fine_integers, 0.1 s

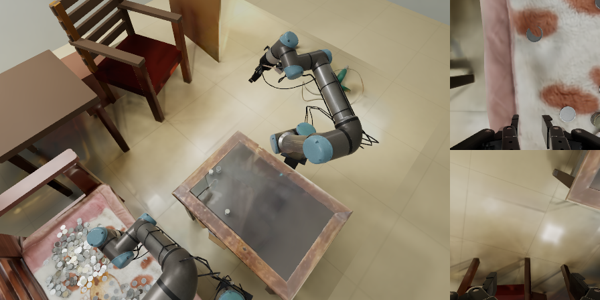R 380 -533 428, 48 1 -88, -3 100 -1, 88. L 591 466 61, 1 -13 -99, 31 94 -12, 32. Camera 51 436 1373, 23 -44 -87, -89 -46 0
38038,-53293,42762,-435,26400,-22,8759,59100,46598,6053,4905,30665,-1981,3166

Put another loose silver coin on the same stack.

38038,-53294,42766,-435,26400,-23,8760,59318,46862,6017,4919,30629,-1984,3154
